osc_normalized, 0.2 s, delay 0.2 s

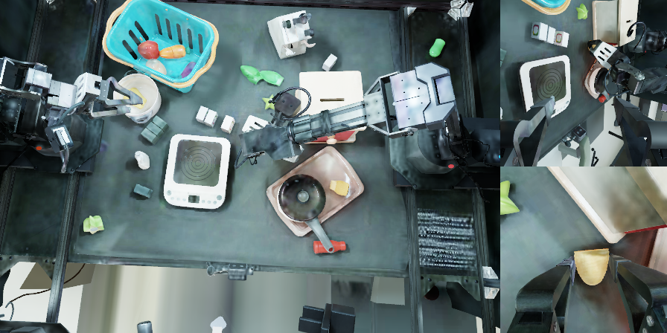R 12 -105 24, 33 -42 -85, -56 -81 18, 33. L 5 229 235, -2 -79 -61, -3 -61 79, 62. Camera -269 -26 942, 22 1 -98, 5 -100 0

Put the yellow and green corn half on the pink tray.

[-0.007, 0.003, 0.064, 0.000, 0.000, 0.000, 0.06, 0.000, 0.000, 0.000, 0.000, 0.000, 0.000, -1.00]
